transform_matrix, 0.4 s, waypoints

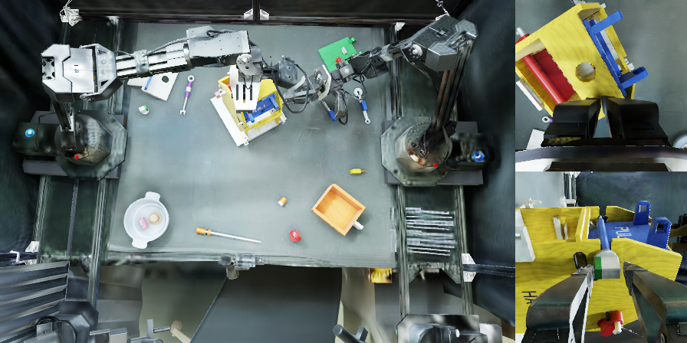R 113 -85 139, -50 87 0, 0 0 100, 25. L 79 28 227, -3 0 -100, -100 -3 3, 0. Camera -267 -11 1064, 19 0 -98, 2 -100 1
right matrix: -0.868 -0.005 -0.496 0.113 -0.496 0.001 0.868 -0.085 -0.004 1.000 -0.004 0.139; gripper: 0.025
left matrix: 0.033 -0.999 -0.031 0.079 -0.999 -0.033 0.004 0.028 -0.005 0.030 -1.000 0.227; gripper: 0.000

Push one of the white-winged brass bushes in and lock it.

right matrix: -0.873 0.004 -0.487 0.115 -0.487 -0.007 0.873 -0.086 0.000 1.000 0.008 0.141; gripper: 0.041
left matrix: 0.032 -0.999 -0.040 0.081 -0.999 -0.034 0.039 0.030 -0.040 0.038 -0.998 0.211
